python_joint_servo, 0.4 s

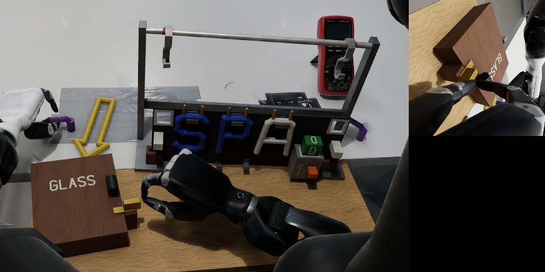R joints -39 -9 55 11 -53 -4 -18, 379 165 86, 19 81 -55, 32 48 82, 0, tips -6 97 165, -5 126 173, -16 96 119, -34 97 119, -51 98 109. L joints -63 44 -95 56 -22 -19 32, 626 316 40, 48 -46 -75, 86 8 50, 18, tips -14 96 169, -14 142 176, 1 103 122, 22 107 121, 38 110 118. Camera -115 202 719, 70 -17 -70, -14 -98 10
right.servo_j([-0.677, -0.160, 0.954, 0.185, -0.933, -0.073, -0.318])
right.gripper.move(0.000)
right.move_thumb(-0.006, 0.097, 0.165)
right.move_index(-0.005, 0.126, 0.173)
right.move_middle(-0.016, 0.096, 0.119)
right.move_ring(-0.034, 0.097, 0.119)
right.move_little(-0.051, 0.098, 0.109)
left.servo_j([-1.092, 0.763, -1.650, 0.975, -0.393, -0.327, 0.551])
left.gripper.move(0.018)
left.move_thumb(-0.014, 0.096, 0.169)
left.move_index(-0.014, 0.142, 0.176)
left.move_middle(0.001, 0.103, 0.122)
left.move_ring(0.022, 0.107, 0.121)
left.move_little(0.038, 0.110, 0.118)

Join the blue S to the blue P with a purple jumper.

right.servo_j([-0.681, -0.160, 0.953, 0.185, -0.931, -0.077, -0.319])
left.servo_j([-1.080, 0.716, -1.643, 1.068, -0.397, -0.371, 0.534])
left.gripper.move(0.019)
